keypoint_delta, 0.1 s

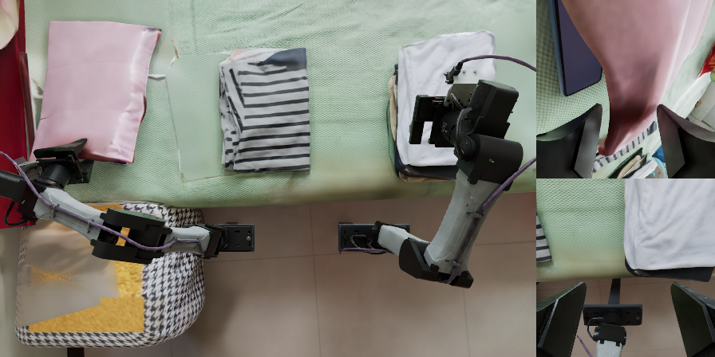R 362 840 161, 1 87 50, 100 -1 0, 87. L -483 1015 129, -4 73 68, -3 -68 73, 57. Camera 1138, 0 100 6, 100 0 0

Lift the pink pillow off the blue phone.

L512433509504544457503485509
